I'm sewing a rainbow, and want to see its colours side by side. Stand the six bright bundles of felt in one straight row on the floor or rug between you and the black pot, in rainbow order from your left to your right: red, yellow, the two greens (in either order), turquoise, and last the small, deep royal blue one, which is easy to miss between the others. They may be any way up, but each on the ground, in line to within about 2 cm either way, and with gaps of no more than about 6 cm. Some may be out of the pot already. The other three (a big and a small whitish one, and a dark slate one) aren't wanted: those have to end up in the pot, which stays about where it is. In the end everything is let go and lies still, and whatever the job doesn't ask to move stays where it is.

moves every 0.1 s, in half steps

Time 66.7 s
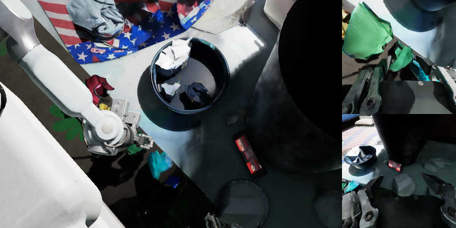C574 R546784264543560567585498447102e467688154 L476825317523597508596478481069e397722369

hold
L497456503
L497412503
L505388513498502496533
L501390525497502497533e467468532
L490402548499500499524e450462533
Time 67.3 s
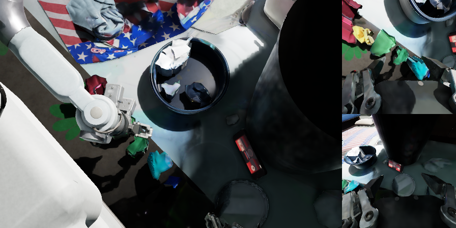C574 R546784264543560567585498447102e467688154 L473805322522597508596480481098e392714376

L488408554498500496507
L479412563
L482410566
L494444538
L506478511
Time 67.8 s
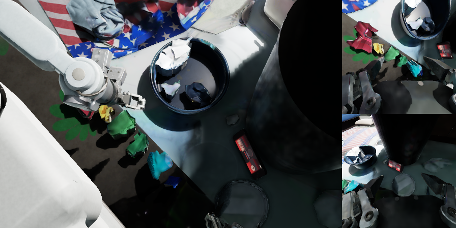C574 R546784264543560567585498447102e467688154 L469788336523597508596479482101e381702384

L503496494
L501498496
L501498496
L501498496
L501498496
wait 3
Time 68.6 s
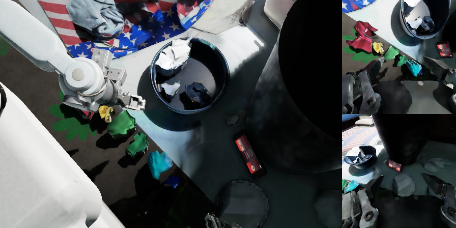C574 R546784264543560567585498447102e467688154 L469788335523597508596478481101e381702384

hold
hold
hold
hold
hold
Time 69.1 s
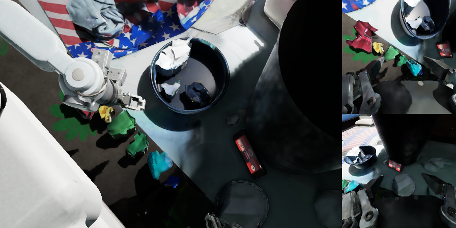C574 R546784264543560567585498447102e467688154 L469788335523597508596478481101e382702384

hold
hold
hold
hold
hold
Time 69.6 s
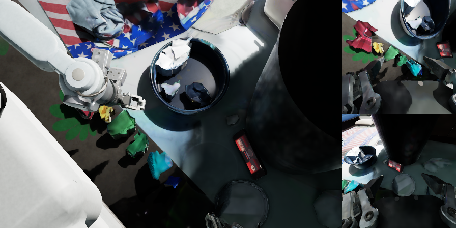C574 R546784264543560567585498447102e467688154 L469788335523597508596478481101e382702384

done
